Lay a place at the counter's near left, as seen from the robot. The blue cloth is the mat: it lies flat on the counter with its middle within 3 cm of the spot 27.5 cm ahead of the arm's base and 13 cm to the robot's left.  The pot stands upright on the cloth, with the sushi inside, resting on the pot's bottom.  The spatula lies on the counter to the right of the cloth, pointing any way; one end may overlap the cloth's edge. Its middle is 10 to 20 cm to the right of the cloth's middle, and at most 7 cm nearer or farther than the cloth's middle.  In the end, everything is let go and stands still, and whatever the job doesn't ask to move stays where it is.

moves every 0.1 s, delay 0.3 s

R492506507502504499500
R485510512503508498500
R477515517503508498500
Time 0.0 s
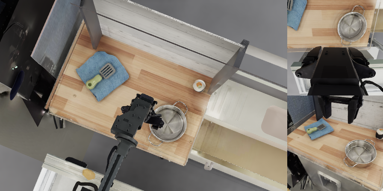C583 R498801269502600492407505538056

R474517519504508498500
R474516518503507498500
R474517518503508498500
R474519519504509497500
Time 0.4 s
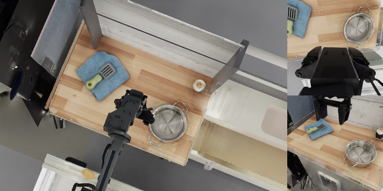C583 R493805274503600496413504549056

R475518518503507497500
R475519517503507497500
R475519518503508496500
R476519517503507496500
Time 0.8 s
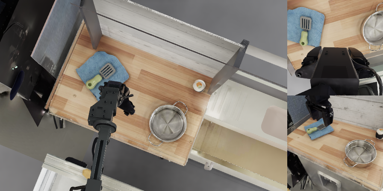C583 R483812282505600502422502562056

R477521517503507497500
R479519516503506497500
R482516514502505497500
R487511510502503498500
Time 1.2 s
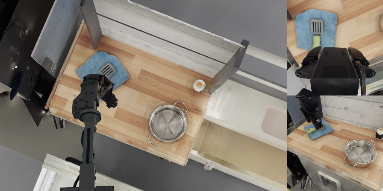C583 R473820288509599506432502573056

R491509509
R494508509502499498500
R495507508
R495506506
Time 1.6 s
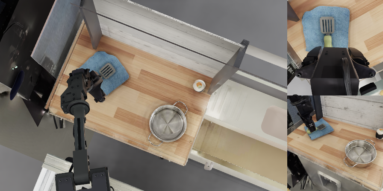C583 R467827293512599508437501578056

R496504506
R497503506
R500500502
R503498498500501499500
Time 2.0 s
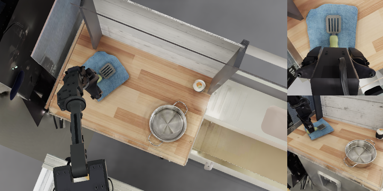C583 R465830295512599509437501578056

R504497497
R503497500
R503498500
R503497500
R503497500
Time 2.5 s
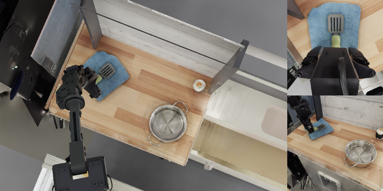C583 R464831296512599509437501577056

R503497500
R503497500
R503497500
R503497500
R503497500
R502498501
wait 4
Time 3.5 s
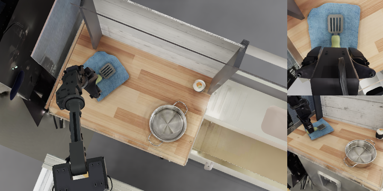C583 R464830296513599509437501578056

R503500502
R504502503
R505502503
R506504504
R507505505
R506506504
R506506504
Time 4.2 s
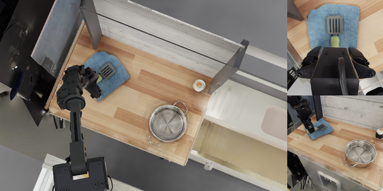C583 R465831296513599509438501578056

R505506505
R505506504
R504507504
R504508503
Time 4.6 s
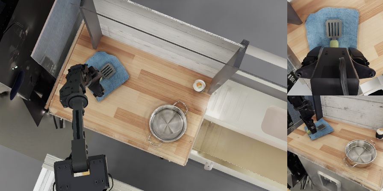C583 R467832297513599509438501578056

R503508503
R503508502
R502509501
R502508501
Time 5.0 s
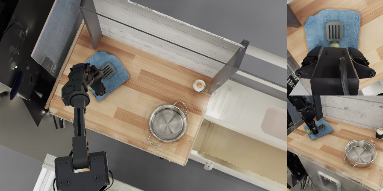C583 R468834298513599509438501579056

R502509500
R502511500
R500500500500500500500
R500500500
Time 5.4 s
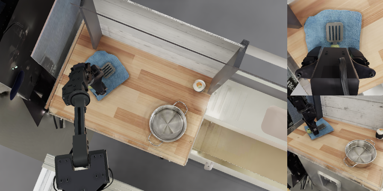C583 R468835299513599510438500578056

R501504499
R501503500
R496506488
R491508478
R488507468
R484506462
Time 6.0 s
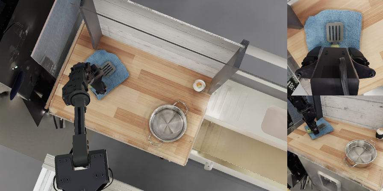C583 R468835299513598512437499578056

R487505473497499500500
R490505480497498500500
R491506480
R493497484
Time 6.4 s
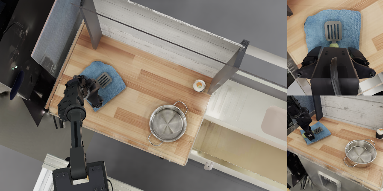C583 R465835290514598514438497579056

R495487491
R497490497
R497496499
R497500499500500501460
